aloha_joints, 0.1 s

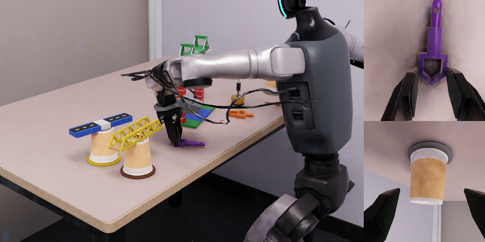R joints 13 -63 -31 -22 -74 -49 52, 224 -360 84, 53 -40 -75, 54 84 -7, 77. L joints -86 62 -95 33 -5 -54 -69, 259 179 17, -22 -12 -97, -44 90 -1, 31. Camera -489 1169 564, 55 -75 -37, -80 -60 1
[-1.501, 1.085, -1.651, 0.568, -0.084, -0.939, -1.200, 0.38, 0.227, -1.098, -0.550, -0.381, -1.283, -0.858, 0.906, 0.94]

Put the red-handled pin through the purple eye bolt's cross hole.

[-1.501, 1.085, -1.651, 0.568, -0.084, -0.939, -1.200, 0.24, 0.304, -1.224, -0.591, -0.377, -1.136, -1.060, 0.777, 0.88]
